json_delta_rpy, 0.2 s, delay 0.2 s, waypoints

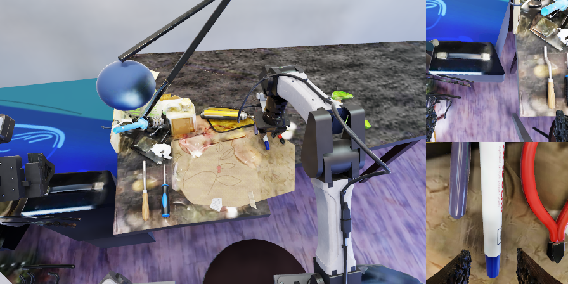R 450 -174 33, -4 -1 -100, 6 -100 1, 37. L 209 364 313, 58 6 -82, 5 -100 -4, 94. Camera -1 32 709, 54 -3 -84, -5 -100 0

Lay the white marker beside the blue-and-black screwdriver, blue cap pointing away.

{"right": {"position": {"x": 8.3, "y": 0.9, "z": 6.3}, "rotation": {"roll": 0.4, "pitch": -3.7, "yaw": -0.6}, "grip": 0.39}, "left": {"position": {"x": 0.3, "y": -0.4, "z": -0.6}, "rotation": {"roll": 0.1, "pitch": 0.7, "yaw": -0.2}}}
